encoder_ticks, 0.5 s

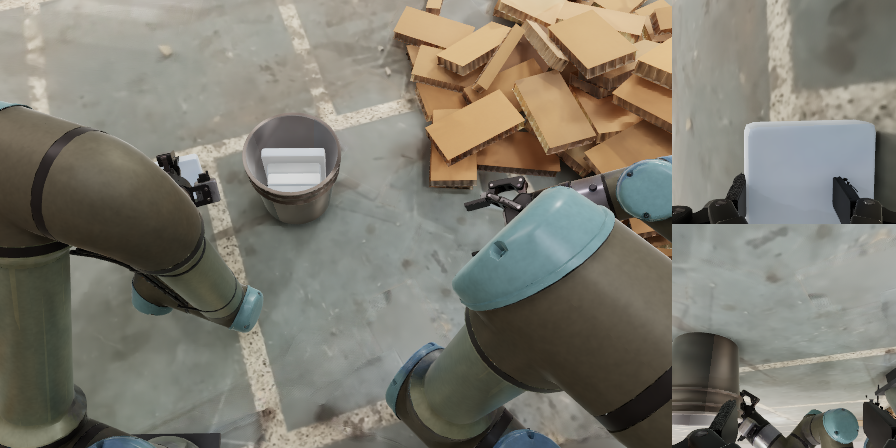R joints 43 -86 121 -77 -55 -153, 380 -247 202, 0 84 -54, -100 0 0, 87. L joints 69 -53 138 -220 -64 247, 582 306 69, 74 18 -65, -63 -16 -76, 62. Camera -4 -18 1017, 44 0 -90, -1 -100 0
2535,1069,3430,1173,1425,310,87,2836,1449,3617,-457,1316,4854,62

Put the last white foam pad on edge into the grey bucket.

2535,1069,3430,1173,1425,310,87,2786,1489,3677,-594,1377,4844,58
